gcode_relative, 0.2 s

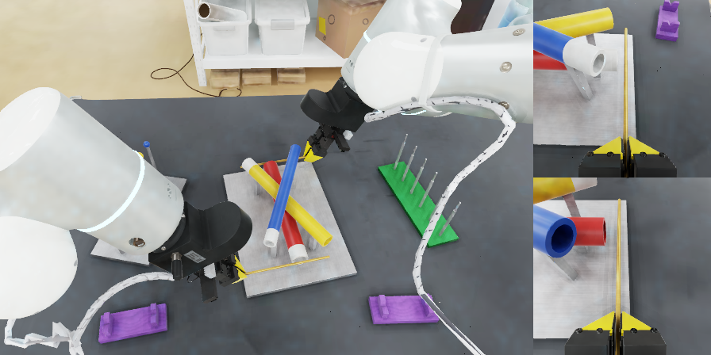R 728 -76 33, -9 46 -88, 98 19 0, 3. L 451 70 57, 7 -46 -88, -98 -19 2, 4. Camera 183 23 592, 66 -1 -75, -2 -100 -1

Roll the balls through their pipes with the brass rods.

T1 G91 G1 X0.0 Y0.0 Z0.0 A0.0 B0.0 C0.0 S0.0
T2 G91 G1 X1.3 Y-0.3 Z25.5 A-0.1 B-0.3 C0.0 S0.0
